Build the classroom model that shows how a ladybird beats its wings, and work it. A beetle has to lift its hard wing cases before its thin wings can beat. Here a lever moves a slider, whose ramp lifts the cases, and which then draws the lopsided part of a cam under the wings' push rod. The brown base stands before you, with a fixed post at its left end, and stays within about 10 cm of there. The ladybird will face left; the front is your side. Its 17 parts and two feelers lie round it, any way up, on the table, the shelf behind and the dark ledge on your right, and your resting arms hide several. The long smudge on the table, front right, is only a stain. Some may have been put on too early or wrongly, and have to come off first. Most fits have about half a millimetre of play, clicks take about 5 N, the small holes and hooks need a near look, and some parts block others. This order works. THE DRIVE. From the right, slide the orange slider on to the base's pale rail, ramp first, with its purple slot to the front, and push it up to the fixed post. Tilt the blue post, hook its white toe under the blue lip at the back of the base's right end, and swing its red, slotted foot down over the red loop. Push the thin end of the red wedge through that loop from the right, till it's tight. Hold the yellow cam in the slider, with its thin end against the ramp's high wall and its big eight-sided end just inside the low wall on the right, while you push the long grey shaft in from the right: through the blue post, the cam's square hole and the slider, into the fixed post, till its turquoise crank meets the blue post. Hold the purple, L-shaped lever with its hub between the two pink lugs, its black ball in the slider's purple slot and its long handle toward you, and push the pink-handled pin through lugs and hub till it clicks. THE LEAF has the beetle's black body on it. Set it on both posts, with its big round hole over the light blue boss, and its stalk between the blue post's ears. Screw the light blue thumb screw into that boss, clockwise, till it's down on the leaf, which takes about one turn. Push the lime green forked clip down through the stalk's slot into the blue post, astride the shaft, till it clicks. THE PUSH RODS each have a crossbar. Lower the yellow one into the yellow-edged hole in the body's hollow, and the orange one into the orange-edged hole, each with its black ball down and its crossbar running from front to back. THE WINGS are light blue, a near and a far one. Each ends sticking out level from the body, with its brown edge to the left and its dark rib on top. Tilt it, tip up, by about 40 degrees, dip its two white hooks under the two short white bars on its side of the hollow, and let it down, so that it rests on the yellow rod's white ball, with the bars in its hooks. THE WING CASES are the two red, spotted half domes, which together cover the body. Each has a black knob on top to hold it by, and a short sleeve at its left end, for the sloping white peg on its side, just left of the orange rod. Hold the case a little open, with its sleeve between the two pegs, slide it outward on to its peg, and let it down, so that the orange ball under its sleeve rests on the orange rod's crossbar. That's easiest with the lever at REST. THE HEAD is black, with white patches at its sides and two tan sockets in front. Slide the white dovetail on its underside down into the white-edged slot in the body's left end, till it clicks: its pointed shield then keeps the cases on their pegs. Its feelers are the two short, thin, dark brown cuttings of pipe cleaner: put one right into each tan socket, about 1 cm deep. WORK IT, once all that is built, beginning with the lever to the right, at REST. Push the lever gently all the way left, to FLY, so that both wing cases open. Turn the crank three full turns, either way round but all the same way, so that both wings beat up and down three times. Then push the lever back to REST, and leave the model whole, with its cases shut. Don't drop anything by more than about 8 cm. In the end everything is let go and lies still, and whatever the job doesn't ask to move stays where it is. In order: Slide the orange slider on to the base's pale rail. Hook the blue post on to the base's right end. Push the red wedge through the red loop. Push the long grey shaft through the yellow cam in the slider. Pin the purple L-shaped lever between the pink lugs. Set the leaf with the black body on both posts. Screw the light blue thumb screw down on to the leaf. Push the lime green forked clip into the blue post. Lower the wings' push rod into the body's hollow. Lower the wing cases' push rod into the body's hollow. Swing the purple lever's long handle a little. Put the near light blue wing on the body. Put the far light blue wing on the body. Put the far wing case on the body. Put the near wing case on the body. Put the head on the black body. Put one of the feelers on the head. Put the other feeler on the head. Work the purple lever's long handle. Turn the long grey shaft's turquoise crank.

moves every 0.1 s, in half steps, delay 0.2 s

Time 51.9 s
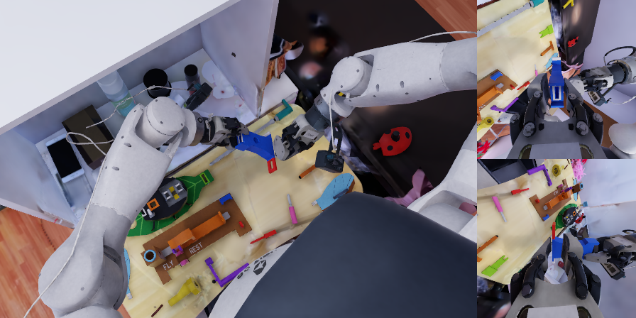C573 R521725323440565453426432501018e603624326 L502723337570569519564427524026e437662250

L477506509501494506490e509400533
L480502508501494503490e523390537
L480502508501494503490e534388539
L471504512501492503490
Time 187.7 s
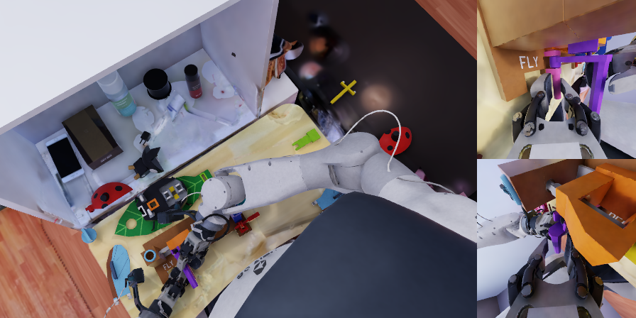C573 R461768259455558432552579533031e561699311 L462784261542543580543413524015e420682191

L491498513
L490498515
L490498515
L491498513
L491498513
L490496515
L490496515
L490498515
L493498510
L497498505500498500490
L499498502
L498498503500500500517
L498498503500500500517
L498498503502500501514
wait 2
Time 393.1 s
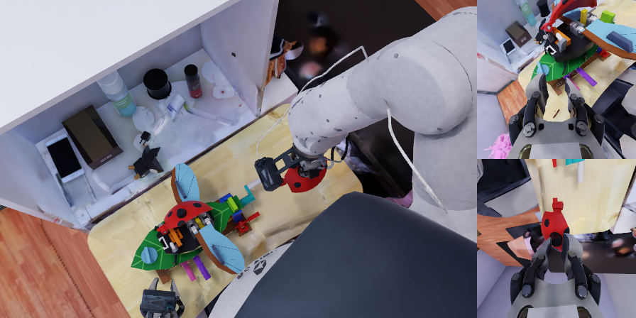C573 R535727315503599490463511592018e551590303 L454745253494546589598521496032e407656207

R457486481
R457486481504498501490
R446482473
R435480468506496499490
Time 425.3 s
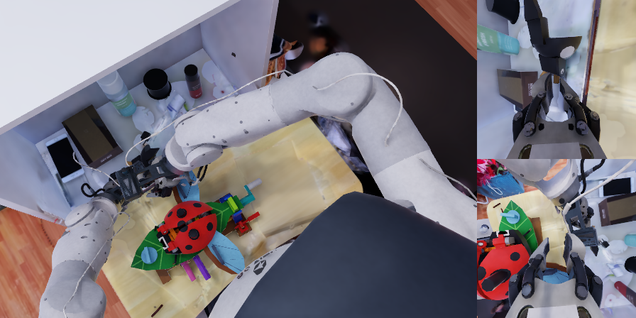C573 R440740305442577473457500590027e542648329 L420779326517569571555553436012e428675234

hold
L507498497499500497490
L507498497
L504496501
L499494504
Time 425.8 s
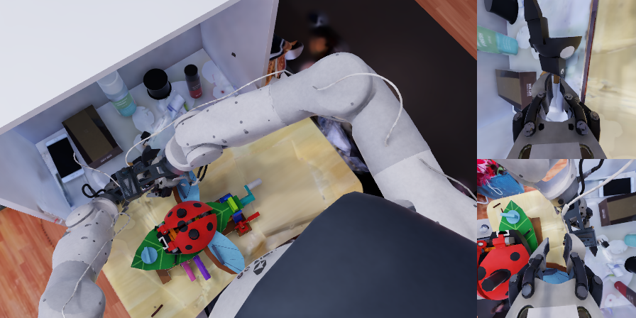C573 R440740305442577473457500590027e542648329 L421779325517569570555552435012e428675234

L498496503
L498496503
L498496503
L498496503
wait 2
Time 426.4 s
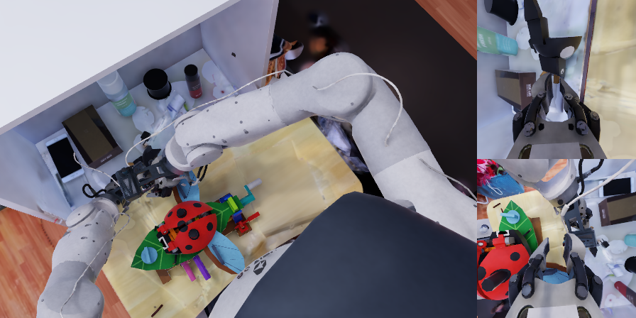C573 R440740305442577473457500590027e542648329 L421779326518569570555552435012e428674234

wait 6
Le509486523
Le520474545
L502506494498506506490
L498506492497508508490
L504494508
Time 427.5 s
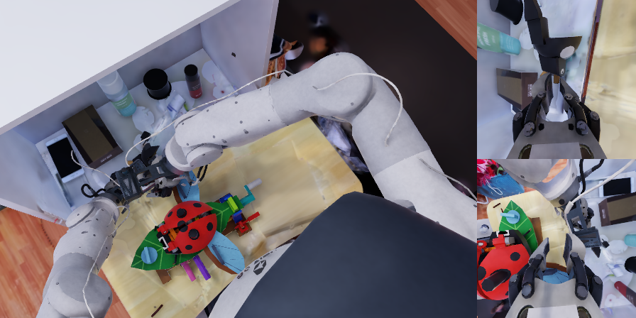C573 R440740305442577473457500590027e542648329 L421779326517568571558551437012e430672238

L507488514
L504490512
L500494507
L499496504
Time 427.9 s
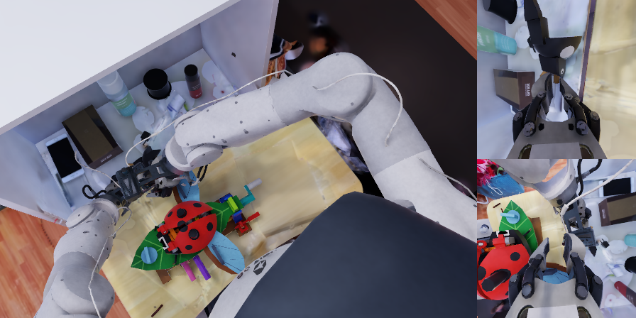C573 R440740305442577473457500590027e542648329 L421779325517569570556552435012e430672239

L498496503
hold
hold
hold
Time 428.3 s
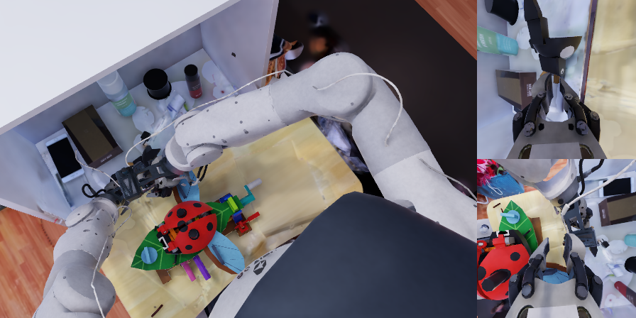C573 R440740305442577473457500590027e542648329 L421779326517569571555552435012e430671239

hold
L506498499499500497490
L506498499
hold
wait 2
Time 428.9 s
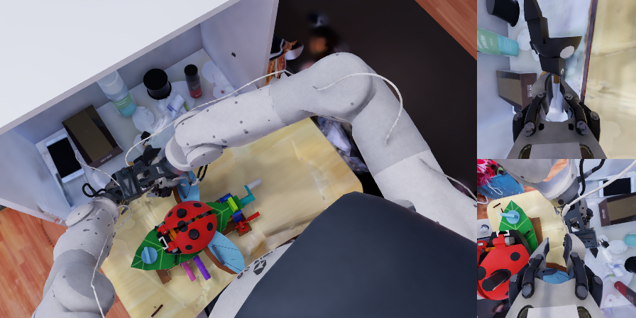C573 R440740305442577473457500590027e542648329 L422778326518568571555552435012e430671239

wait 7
Le487512477
Le478526454
L498498503502494497490
L494496506502492497490
L491502496
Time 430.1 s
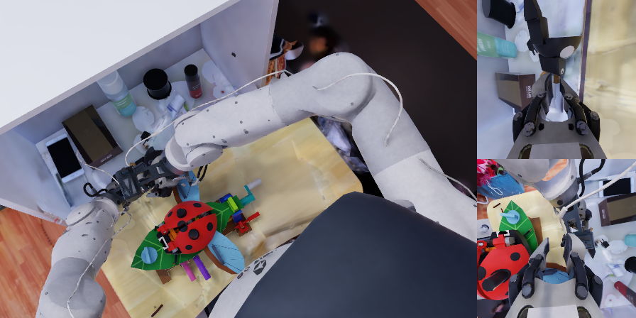C573 R440740305442577473457499590027e542648329 L423779325519569570554552434012e428673236

R502504497 L493504493
R502504497 L492504494
R503504495 L492504494
R503504495 L493504496
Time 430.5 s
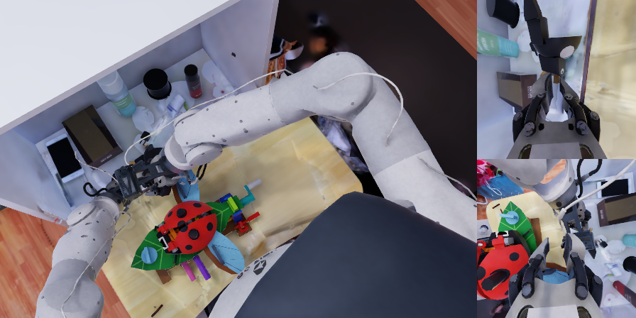C573 R439739305442577473457499590027e542648329 L423778326518568571555552435012e428673235

R503504495 L493504496
R503504495 L493504496
R502504497 L495502497
L495502497
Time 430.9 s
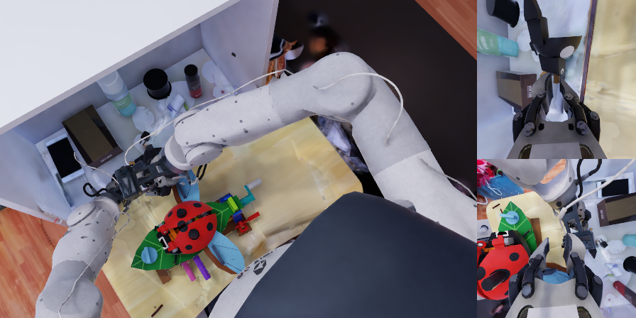C573 R439740305442577473457499590027e542648329 L422778326518568571556552435012e428674234

hold
hold
hold
R507492519498500506500
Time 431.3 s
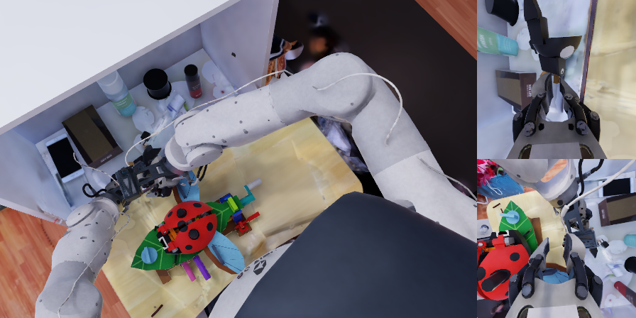C573 R440740305442577473457500590027e543648329 L422779326518569570556552435012e427674234

R513482538496500509500
R535472545493502517500
R549464535492502523500
R550472522492500516500
R550476500494500513500
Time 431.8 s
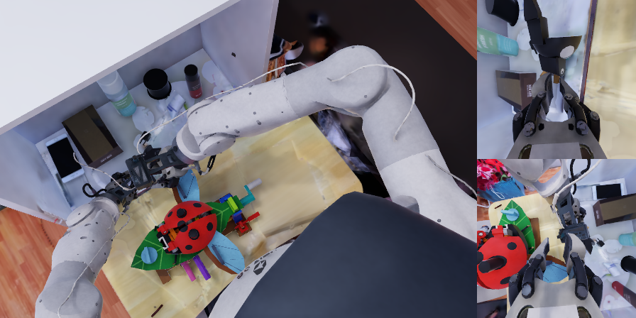C573 R444737310436570470456499590027e550648332 L422779326518569571556552435012e427674234

R556472485493500514500
R564476480493500514500
R560478475494502513500 L500502500
R560480468495502511500 L500504500
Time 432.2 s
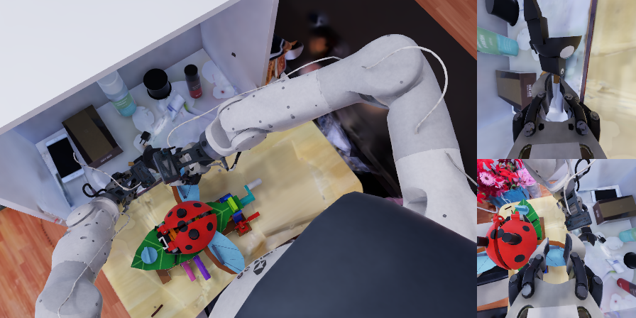C573 R456732309429562466456499590027e564647335 L422779326518569571556552435012e428674234

R558480464495500511500 L502506501
R553482468496500509500 L504506501
R543484471497500508500 L504506501
R534486477496500507500e533490498 L504506501
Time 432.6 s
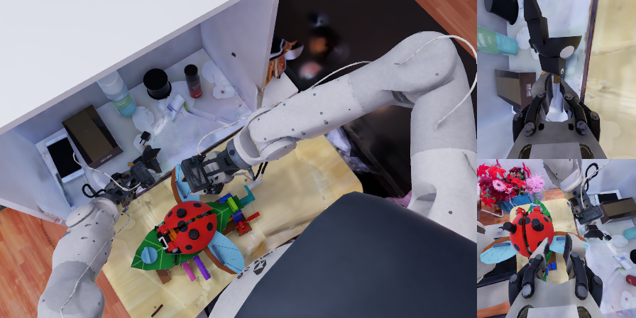C573 R468729303425555464456499590027e577646336 L421779326517569571556552435012e428675234

R527488482497502505500e526492498 L503504502
R518492491 L502502501
R516492491
R513492494501500503500 L504502501
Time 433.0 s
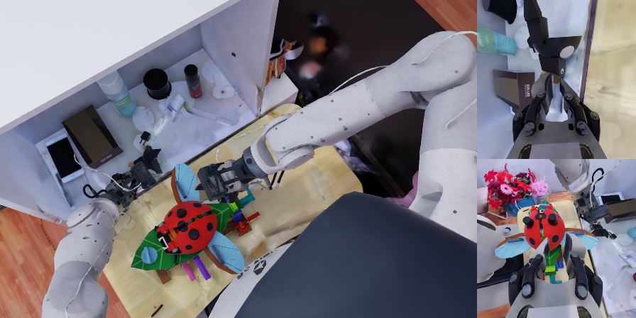C573 R475728298423552463456500590027e584646335 L421780326517569570556552435012e429676234

R511494495 L504500501
R509494497
R508492496
R508492496
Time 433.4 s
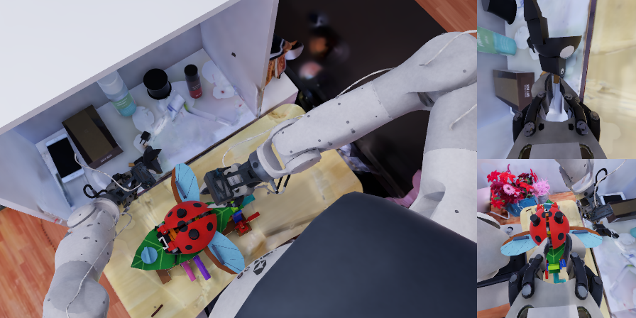C573 R478727295423551462456500590027e587646335 L422780325518569570556552435012e429676234

R507494497501502503500
R503496502
R501496503
R498496503
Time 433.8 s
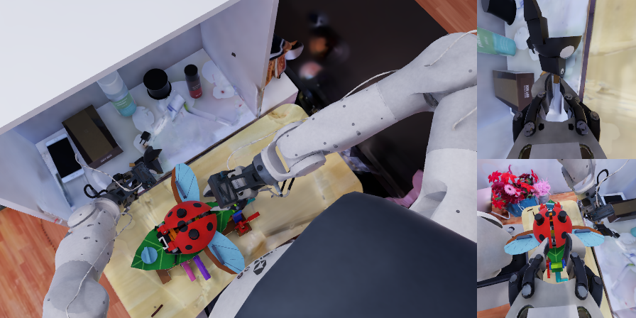C573 R480727294422551463456499590027e589645335 L422780325518569570556552435012e429676234

R498496503
R497496505
R497496505
R499496504
R499498504
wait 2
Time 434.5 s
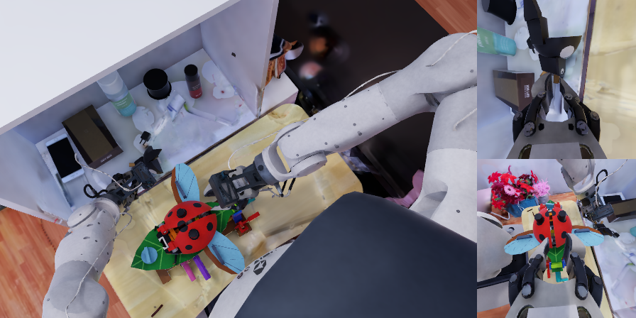C573 R480726294422551463457499590027e589646334 L422780326518569570556552435012e429676234

hold
L500500500500500500515
L500500500500500500515
L500500500500500500512
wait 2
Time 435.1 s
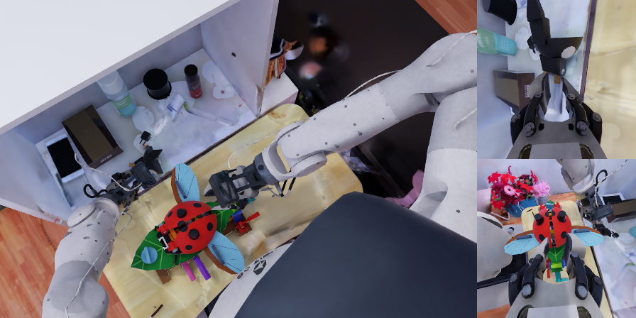C573 R480726294422550463457499590027e589646334 L422780326518569571556552435024e429676234

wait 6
L499506502493500510500
L498510503485502519500
L503508507483504522500
L506506509482504524500
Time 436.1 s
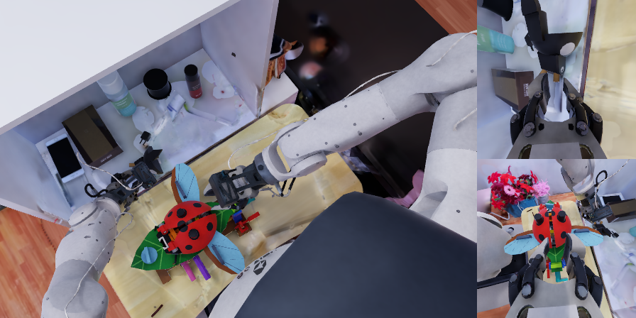C573 R480726294422550463457499590027e589646334 L421782325514572568554552434025e429675235

L508504506488504514500
L508498506
L500500500500502500475
L500500500500500500475
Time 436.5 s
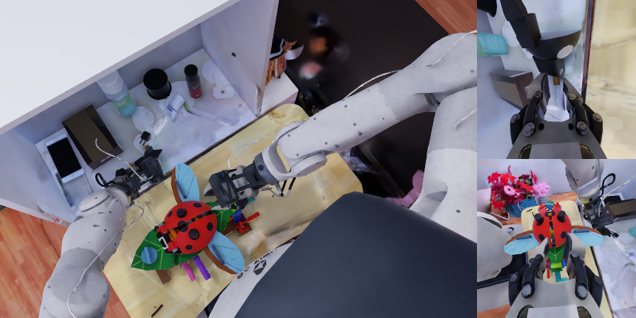C573 R480726294422550463457499590027e589646334 L421783326506579560546552428025e430672239

L498500499500500500486
L503502499500500500488
L503502499500500500488
L501502498500500500488
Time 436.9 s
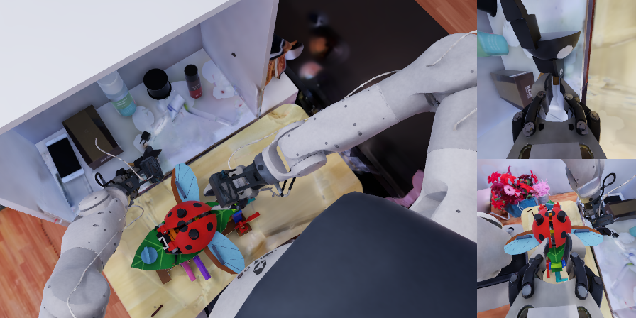C573 R480726294422550463457499590027e589646334 L421783326506579561546552428012e429671238

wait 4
L501484498
L501466498
L482446491501494503490
L463438480501486503490
L458436455498474506490
L459434439497466508490
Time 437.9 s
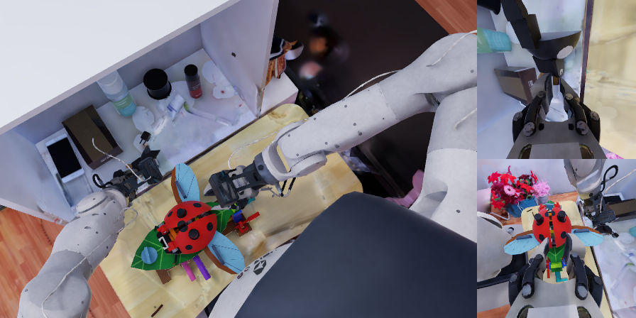C573 R480726294422550463457499590027e589646334 L419777323503580559548551429012e423664236

L478430425496470507490
L484424420496472507490
L496424413494478506490
L502424410494482506490
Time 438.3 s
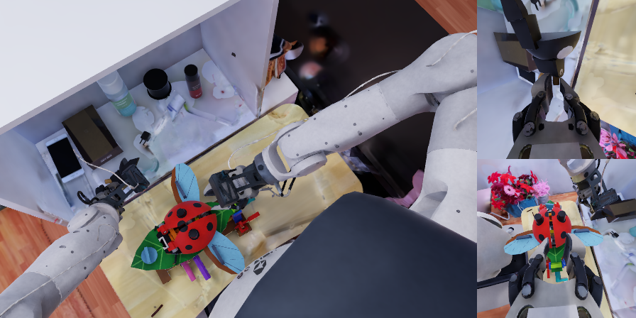C573 R480726294422550463457499590027e589646334 L411765308484582555559552439012e412651225

L511424411494488506490
L516426412494492506490
L523426412494494508490
L530428412494498508490
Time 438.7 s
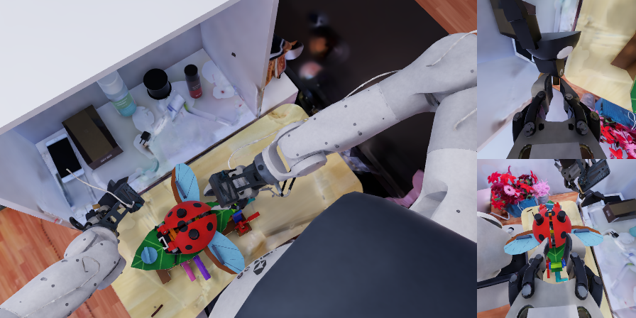C573 R480726294422550463457499590027e589646334 L411752289474584547564552443012e405638212

L544430416494504506490
L548434417493508507490
L552448436493514507490
L556462453493518507490
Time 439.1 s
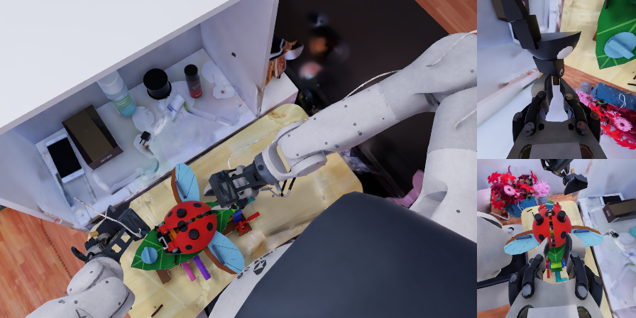C573 R480726294422550463457499590027e589646334 L418738270468585542561552440012e404629199

L551468464496518507490
L532478478498512503490
L531490494497514505490
L533496505497518508490
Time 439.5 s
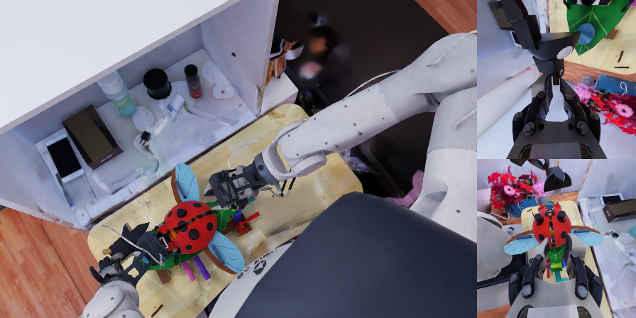C573 R480726294422550463457499590027e589646334 L428732260469586541551552431012e404625194

L537500506497518505490
L530500506498514503490
L520498506501510503490
L514502507502506501490
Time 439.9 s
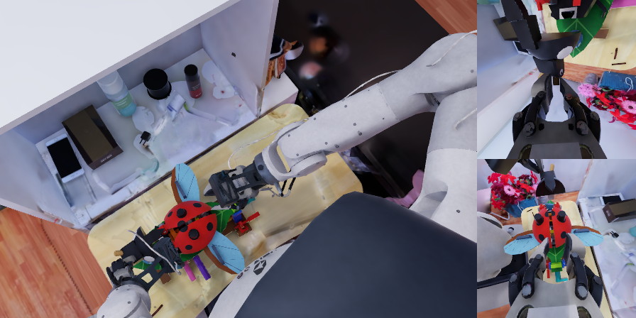C573 R480726294422550463457499590027e589645334 L434731259470586542541551425012e404624199

L510506507
L508508510500502500490
L507508512
L507508512502502501490
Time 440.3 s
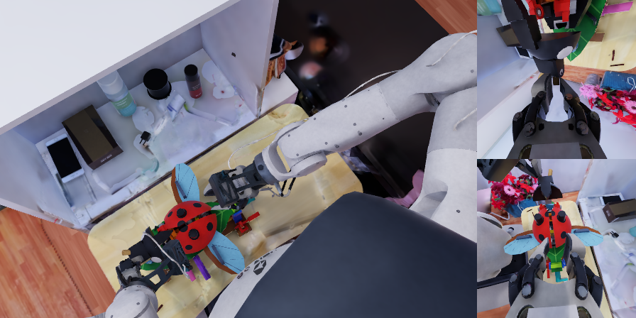C573 R480726294422550463457499590027e589645334 L438732260471586543538551423012e404625202

L505508511
L502504508
L498500506
L497498508
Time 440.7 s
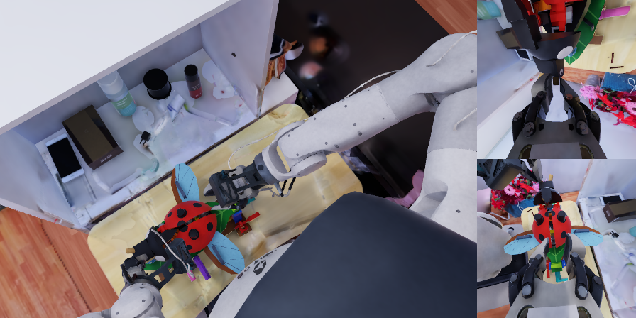C573 R480726294422550463457499590027e589645334 L439734260472586543537551423012e404627206

L497496508
L498496506
L497498505
L497498505
L498498503
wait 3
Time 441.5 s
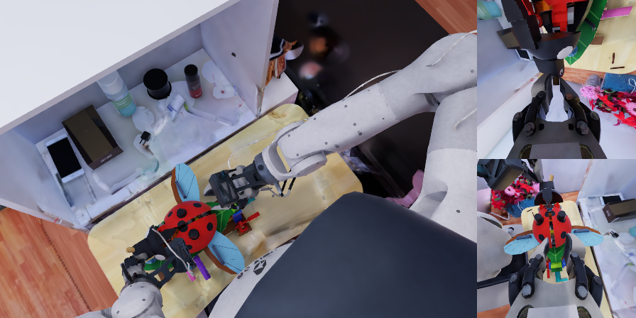C573 R480726294422550463457499590027e589645334 L439734261471585543537552423012e404627206

hold
L499506502
L499514502500502500490
L500514500
L501514496
L501516496
L501514496
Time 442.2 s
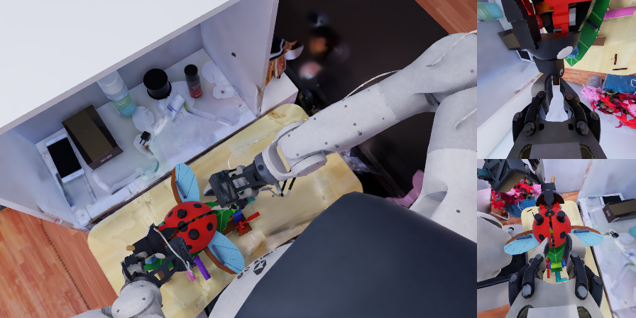C573 R480726294422550463457499590027e589645334 L439736262472585544536552423012e405628207

L501514496
L502516497
L501516496
L504512498
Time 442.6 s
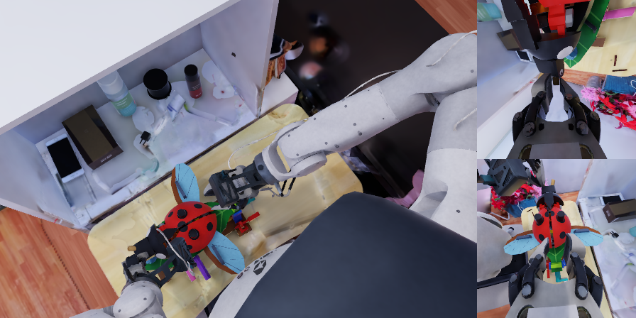C573 R480726294422550463457499590027e589645334 L438738262471585544537552423012e405629208

L508508498
L508506498
L511504498
L511504498
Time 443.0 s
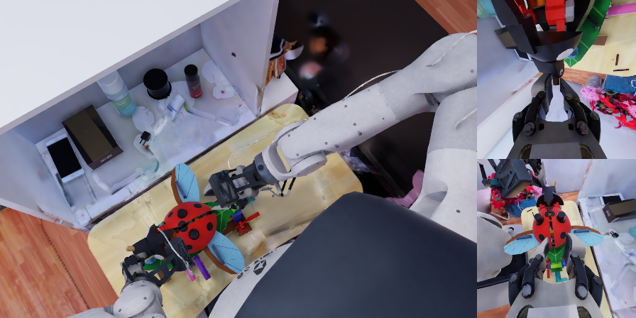C573 R480726294422550463457499590027e589645334 L437739262470585544537553423013e405630210

L511504498
L511504498
L511504498
L511504498
L511504498
L511504498
L511504498
L511504498
L511502498495500504490
L513498499493498510490
L513498499492496512490
L513498499492496512490
L509502501496498507490
L504504501
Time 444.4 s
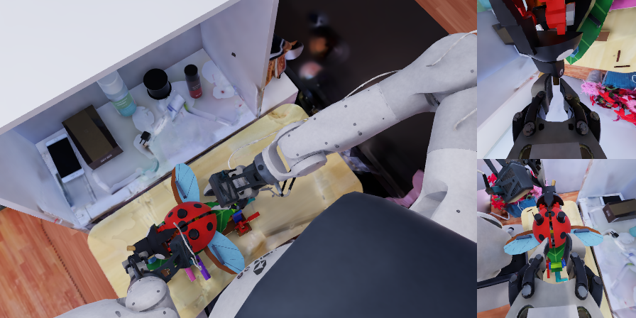C573 R480726294422550463457499590027e589645334 L438738262462584539535552422012e406631216

L503506499
L502504497
L502504497e504488508
L503504495e505486511
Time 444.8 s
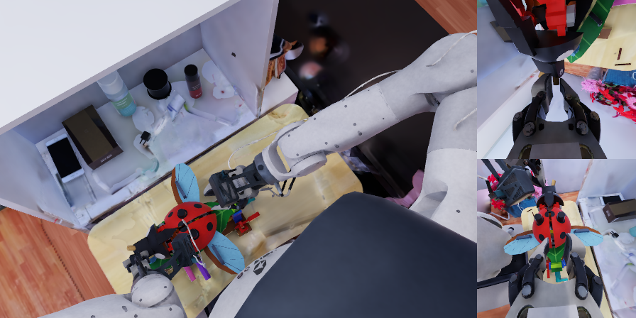C573 R480726294422550463457499590027e589645334 L438738262460583538535553422012e407632219

L504504493
L507504493
L509504494
L509504497
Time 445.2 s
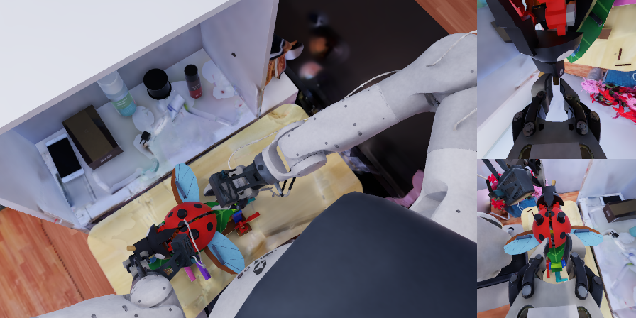C573 R480726294422550463457499590027e589645334 L438738262460583539535553423012e408631220

L509504497
L508504498e506490513
L508506498e507490514
L506508499
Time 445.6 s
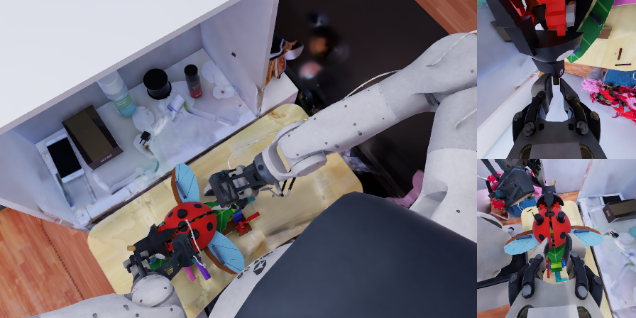C573 R480726294422550463457499590027e589645334 L438738262459583538535553423012e408631221

L507512497
L507512497
L508510498
L511508498
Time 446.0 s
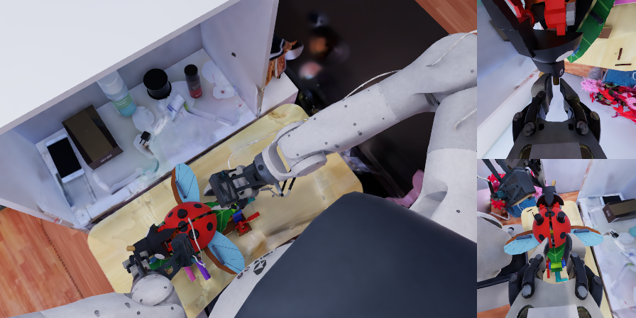C573 R480726294422550463457499590027e589645334 L437738262459583538535553423012e409630222

L511508498
L511508498
L511508498498504496490
L511508498498504496490
L511508498
L511508498
L511508498
L511508498
L511508498
L511508498
L511508498
L511498498498502503490
L511490498496500509490
L511484495496498514490
L507482497496496517490e536488565
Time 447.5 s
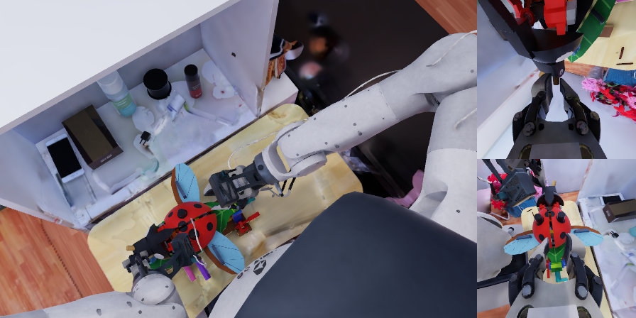C573 R480726294422550463457499590027e589645334 L438738262457582537534553422012e410630225

L508492498496498509490e530488549
L503496502
hold
hold
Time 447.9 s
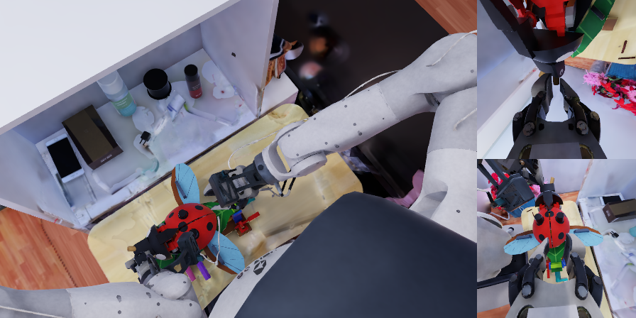C573 R480726294422550463457499590027e589645334 L439735261449579534531554422012e414629233

hold
L498506499503500499490
L498510499
L499514497e516494523
L499516497e522492529
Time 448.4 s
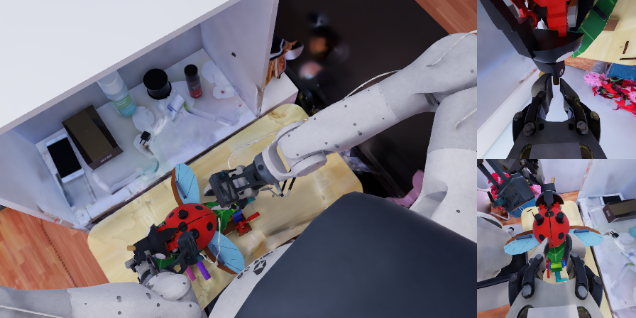C573 R480726294422550463457499590027e589645334 L439735262449579536531555423012e415629234

L497512501
L499514502
L500510500
L500504500e508496510
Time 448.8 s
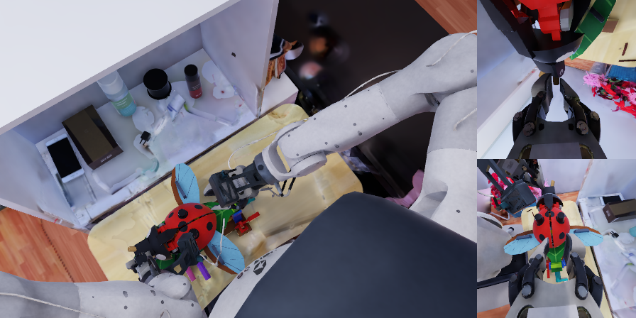C573 R480726294422550463457499590027e589645334 L438738261449579535531555423012e417628237

Le506494509
hold
hold
hold
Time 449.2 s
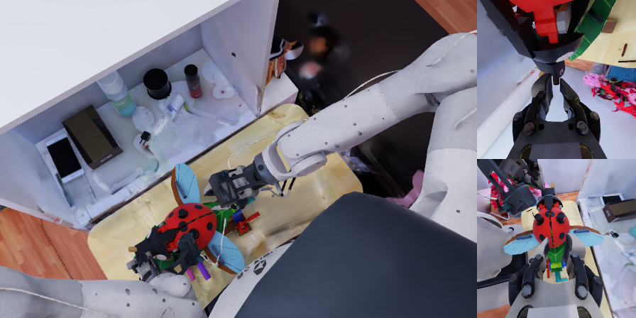C573 R480726294422550463457499590027e589645334 L438739261450579535531555422012e418629238

L500508500
L500514500503498499490
L500514500
L500514500e513506516
L502516501e514504519
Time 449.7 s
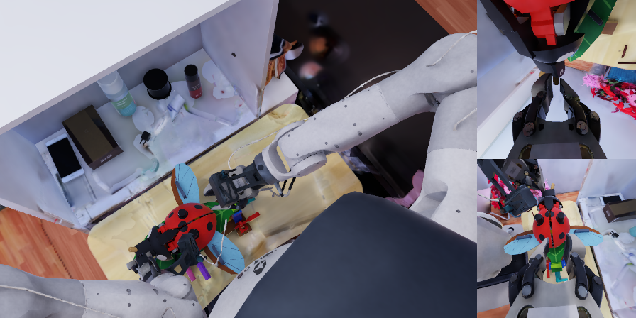C573 R480726294422550463457499590027e589645334 L438740261449578536532556423012e419630239

L502514501
L500510500
L502506501
L502506501
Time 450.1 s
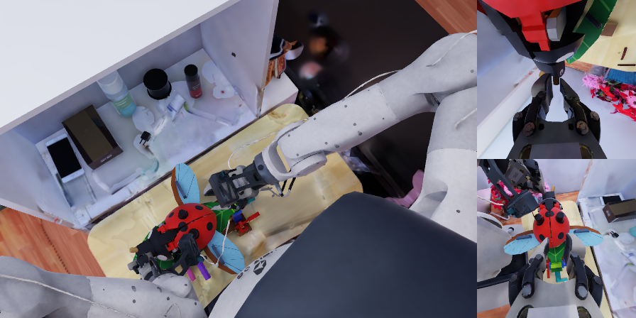C573 R480726294422550463457499590027e589645334 L438742261449578536532556424012e420631241

L502506501
L502506501
L502506501
L502506501
L503506502
L503506502
L502506501
L502506501
L503506502
L503506502
L502506501
L502502501
L501500503
L501500503500502500516
L502500501500500500516
L502502501500500500514
